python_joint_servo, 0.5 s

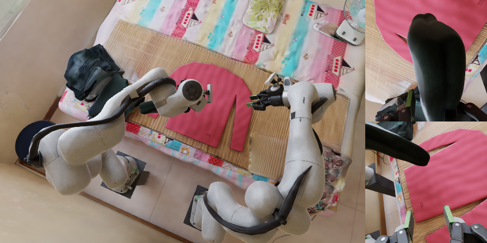R joints -80 22 73 -102 24 96 -82, 551 -256 384, -10 71 -70, 93 -18 -31, 52. L joints -31 -19 -4 -125 20 112 21, 439 63 405, 28 21 -94, -82 -45 -35, 43. Camera 70 -92 1338, 25 11 -96, 38 -92 -1
right.servo_j([-1.388, 0.376, 1.275, -1.786, 0.419, 1.677, -1.427])
right.gripper.move(0.052)
left.servo_j([-0.548, -0.335, -0.065, -2.182, 0.349, 1.949, 0.358])
left.gripper.move(0.043)

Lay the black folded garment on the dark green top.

right.servo_j([-1.410, 0.232, 1.207, -1.863, 0.399, 1.820, -1.275])
left.servo_j([-0.497, -0.357, -0.195, -2.221, 0.522, 1.813, 0.007])
left.gripper.move(0.003)
